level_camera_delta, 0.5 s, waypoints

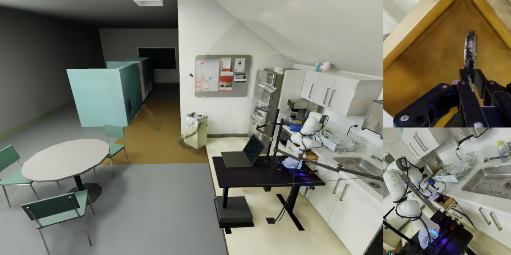R 1608 1388 2197, 10 99 -6, -75 11 65, 16. Camera 2036, 0 41 91, 100 0 0

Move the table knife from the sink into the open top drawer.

R513547500494536497484
